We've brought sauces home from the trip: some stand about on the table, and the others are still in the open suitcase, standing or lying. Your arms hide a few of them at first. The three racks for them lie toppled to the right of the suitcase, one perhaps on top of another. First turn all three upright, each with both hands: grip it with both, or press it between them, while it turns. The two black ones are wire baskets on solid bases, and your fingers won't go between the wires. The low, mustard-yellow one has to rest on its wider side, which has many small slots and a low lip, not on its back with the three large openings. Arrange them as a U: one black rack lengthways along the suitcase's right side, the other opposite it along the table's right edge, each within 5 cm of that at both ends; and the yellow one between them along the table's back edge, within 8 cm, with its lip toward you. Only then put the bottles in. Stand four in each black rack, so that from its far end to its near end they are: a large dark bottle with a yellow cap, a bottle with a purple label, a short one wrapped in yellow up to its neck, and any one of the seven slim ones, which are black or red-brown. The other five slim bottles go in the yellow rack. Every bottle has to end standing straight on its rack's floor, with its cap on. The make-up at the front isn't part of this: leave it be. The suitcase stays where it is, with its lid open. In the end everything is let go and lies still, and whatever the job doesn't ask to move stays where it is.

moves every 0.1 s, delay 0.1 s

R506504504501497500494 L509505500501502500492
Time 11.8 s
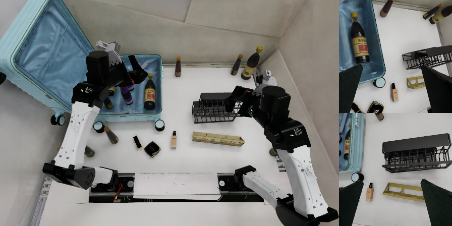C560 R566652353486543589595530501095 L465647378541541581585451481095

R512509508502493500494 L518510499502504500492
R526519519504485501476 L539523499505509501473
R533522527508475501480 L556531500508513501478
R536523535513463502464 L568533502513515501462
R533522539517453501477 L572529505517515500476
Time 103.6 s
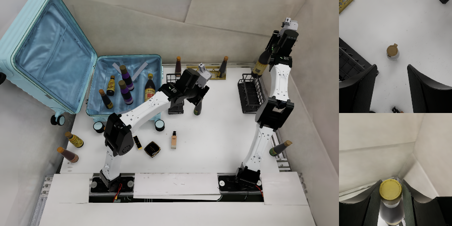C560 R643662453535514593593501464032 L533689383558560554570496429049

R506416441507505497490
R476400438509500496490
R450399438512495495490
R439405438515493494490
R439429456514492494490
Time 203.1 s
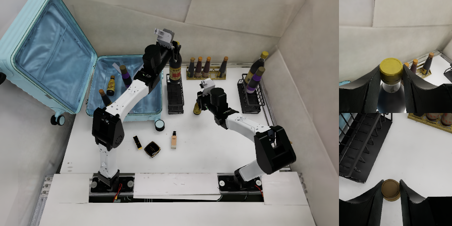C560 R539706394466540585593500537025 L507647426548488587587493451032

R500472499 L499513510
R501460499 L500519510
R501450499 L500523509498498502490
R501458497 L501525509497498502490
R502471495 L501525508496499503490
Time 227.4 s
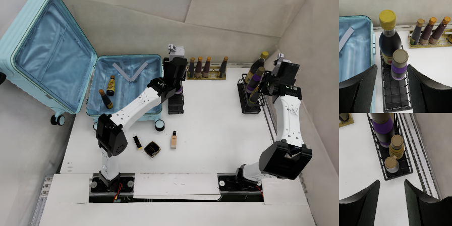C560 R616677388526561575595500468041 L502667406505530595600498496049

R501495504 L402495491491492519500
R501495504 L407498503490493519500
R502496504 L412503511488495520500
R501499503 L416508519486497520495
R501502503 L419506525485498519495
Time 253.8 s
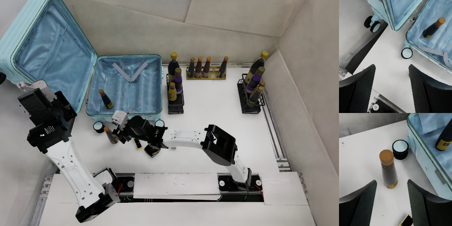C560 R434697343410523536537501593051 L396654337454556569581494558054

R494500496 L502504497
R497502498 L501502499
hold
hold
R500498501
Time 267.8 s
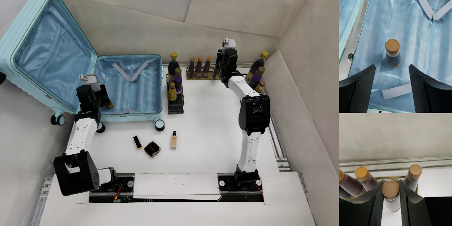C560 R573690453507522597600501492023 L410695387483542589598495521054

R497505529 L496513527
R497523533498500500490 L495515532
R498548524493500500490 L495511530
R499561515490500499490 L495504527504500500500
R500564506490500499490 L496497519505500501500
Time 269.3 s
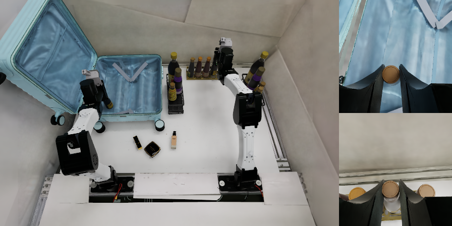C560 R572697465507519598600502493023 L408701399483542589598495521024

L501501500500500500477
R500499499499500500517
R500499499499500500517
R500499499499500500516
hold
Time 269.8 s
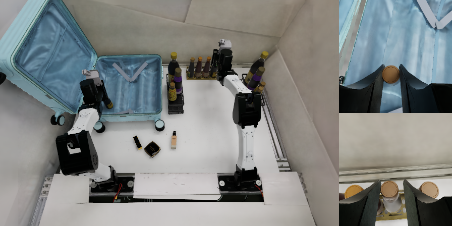C560 R572698465507519598600502492038 L408701399483542589598495521024

hold
hold
hold
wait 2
R500489489 L500490499
R499478480 L500479499
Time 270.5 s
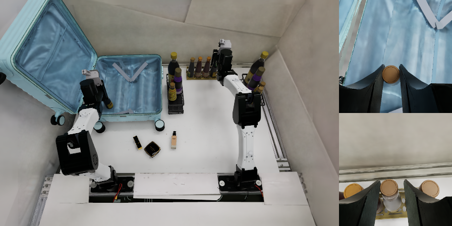C560 R572699464507520598600501492039 L408701399483542589598495521024

R498462466 L500460499
R498445456501500500500 L500442499
R501440441498499500500 L500426500
R501447429494497500500 L501419497503500501490
R502465417488496500507 L502421493
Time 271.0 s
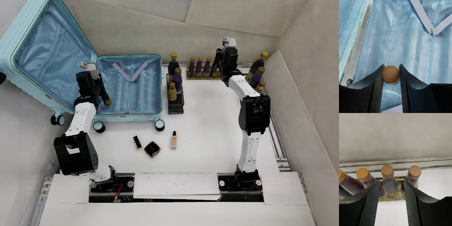C560 R574686450507523597600501492039 L407689401484544588598495521024

R502480412483494500507 L502425489
R503491410479494499509 L502438487
R504497408477493499505 L502451487
R504500408476493498507 L503474488
R506503407476493498500 L502489490497500499490
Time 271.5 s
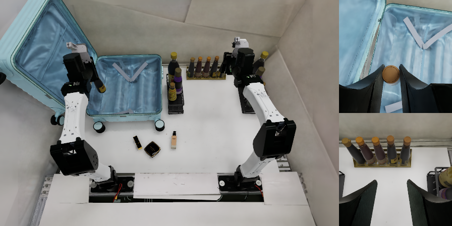C560 R574668418501535594600501499050 L408664401483540590598495520024

R507508423478494497500 L501498493
R506514437480495497500 L501496495
R504522462483496497500 L501492497
R503524480487497497500 L501490497
R502520492491498497500 L500489498
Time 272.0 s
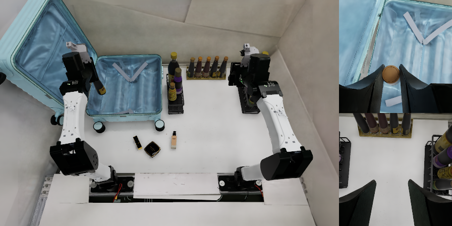C560 R576664394496550586600502503053 L408665399484544588598495521024

R502513497495498497500 L500489499
R502511500496498497500 L510489491502503501490
R502509501497498497500 L519490482501505501490
R502508501498499498500 L536488465501509501490
R502507502 L550485450501512501490
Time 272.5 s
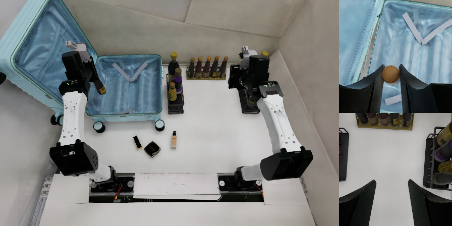C560 R576666392496554584600501505053 L410663398485543589598495519024

R501507502 L561487441500515500490
R501506502 L564492441498515500490
R500505502 L567502454496516500490
R500503501 L570513466493516501490
L572521480492515502490
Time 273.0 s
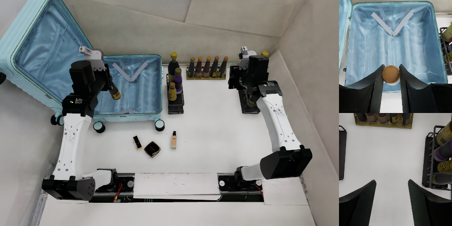C560 R576668393496555583600500505053 L437651379507537593600494495024

L573523489492514502490
L573519495494514502490
R500497501 L573515500496513502490
R500497501 L572510506498513502490
R500498501 L571505510500513501490
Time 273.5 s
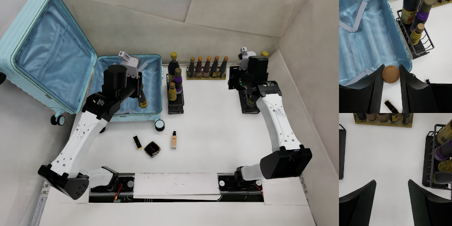C560 R576669393496556583600500505053 L470657373531545584595494468024

R500498501 L567508523502512500490
R500498501 L565513535503511500490
L563519546504511499490
L565522552504513499490
L558520547505513498490
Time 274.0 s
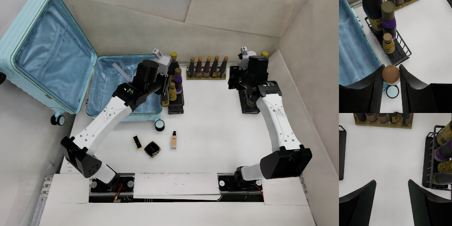C560 R576668393496555583600500505053 L496664382544548576588494453024

L552517540506513498490
L535514525506510498490
L523512515506508498490
L512504507506505498490
L507501504506504498490
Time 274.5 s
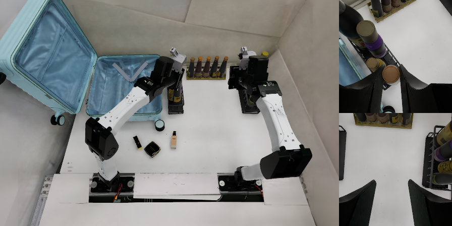C560 R576668393496555583600500505053 L510674395551548572583493445024

L504505502504503500490
L503506501502503501490
L502504500502502501490
L502504500502502501490
L501504501
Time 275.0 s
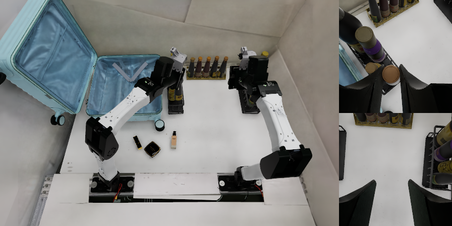C560 R576668393496555583600500505053 L511674396553545572582493444024

L501504499
hold
hold
hold
hold
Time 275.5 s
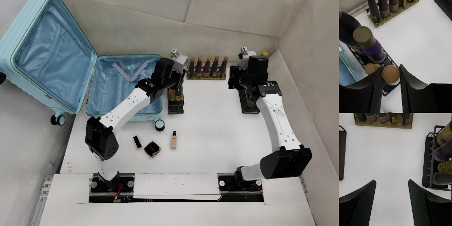C560 R576668393496555583600500505053 L512675396553545572582495442024

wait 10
L498509500501500499490
L497519501502500499490
L497527501
L500526503504500498490
L502517504505500497490
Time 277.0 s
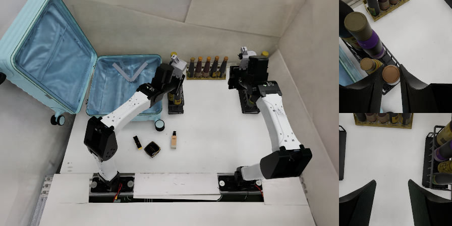C560 R576668393496555583600500505053 L511684395553547571582495442024

L502513504505500497490
L502508505505500496490
L502507505505500497490
L502502505504500497490
L501501503503500498490
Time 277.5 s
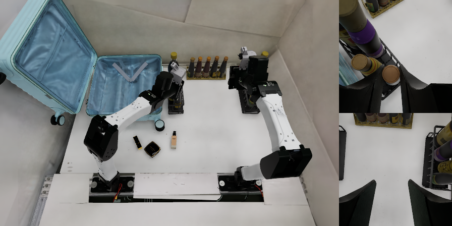C560 R576668393496555583600500505053 L511692395554544572581495442024

L500501502
hold
L499502501
L498502501
L499502501500500501516
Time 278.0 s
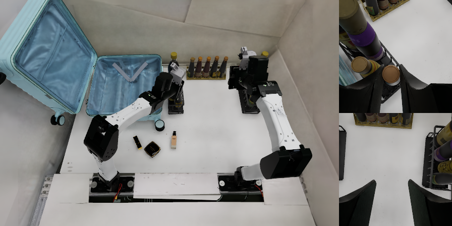C560 R576668393496555583600500505053 L511692396554541573581495442024

L500502500499500501516
L500502499499500501515
L499503499
L499503499
L498503499
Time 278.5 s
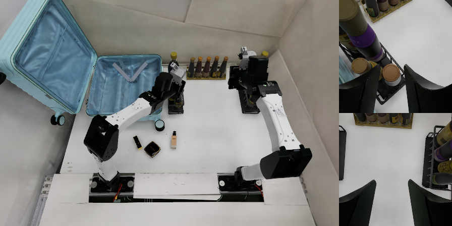C560 R576668393496555583600500505053 L512692396555540573581495442038

L499503499
L499503499
L499503499
L494492494
L490480488
L484463479
L479449472
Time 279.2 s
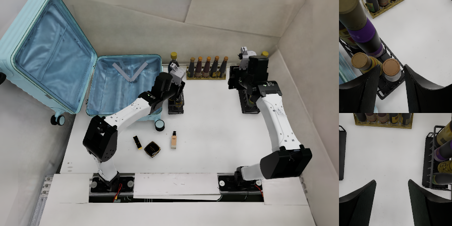C560 R576668393496555583600500505053 L510691394554543572581495442038

L466448468499497500500
L454455466497495502500
L441466465493491504507
L430476465490488506507
L423480466488486506510
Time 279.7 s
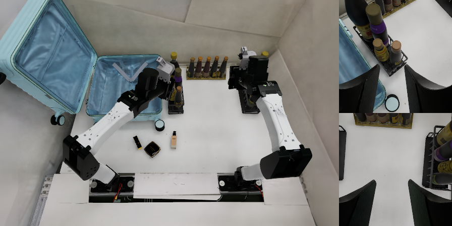C560 R576668393496555583600500505053 L496669381553541575583495444043

L422482464487485507505
L424483464486485507507
L427485463486485506500
L441493469487488506505
L454502474487491505500
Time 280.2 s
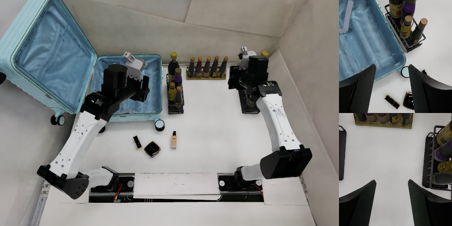C560 R576668393496555583600500505053 L468654368537548579592496460053

L475510484489495504500
L488514493490498503500
L497514498493500502500
L499510501495500501500
L500507504497500501500
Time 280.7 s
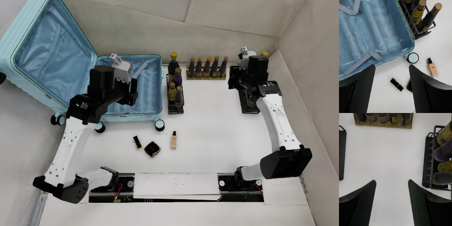C560 R576668393496555583600500505053 L459654361531555578594496466055

L500506505
L500506505
L500505505
L501503503
hold
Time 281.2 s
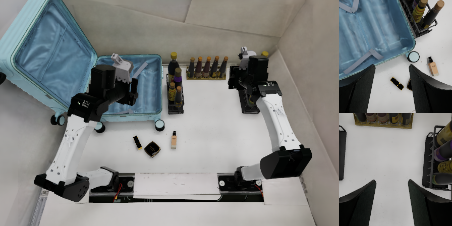C560 R576668393496555583600500505053 L459655362530557576594496466055

hold
hold
hold
hold
hold
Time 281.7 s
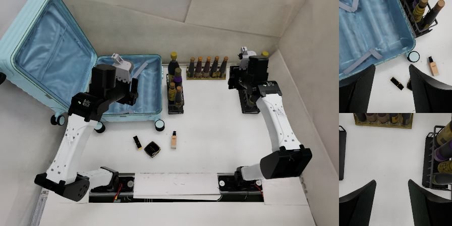C560 R576668393496555583600500505053 L459656362530558576594496466055

hold
hold
hold
hold
hold
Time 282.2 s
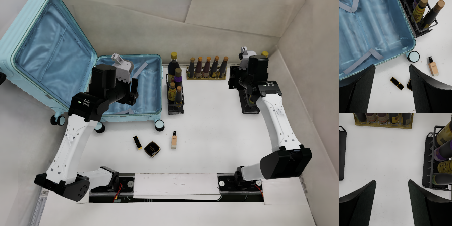C560 R576668393496555583600500505053 L459656362530558576594496466055

hold
hold
hold
hold
hold
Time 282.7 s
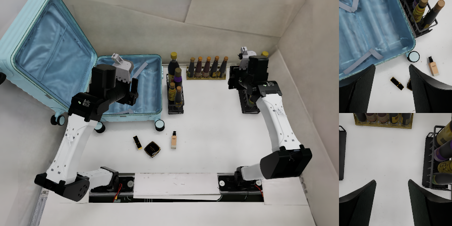C560 R576668393496555583600500505053 L459656362530558576594496466055

done
